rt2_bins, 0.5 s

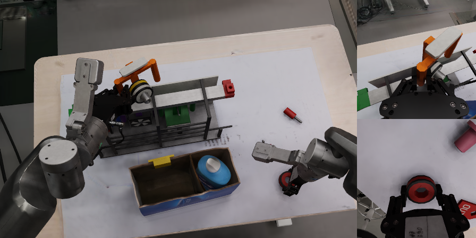R 343 -340 20, 3 4 -100, 87 -50 1, 48. L 532 63 296, 78 -34 -53, -32 -94 14, 14. Camera 175 -16 1030, 35 -5 -93, -13 -99 0

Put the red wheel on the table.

0 127 128 128 129 129 129 22 128 128 128 128 128 128 255
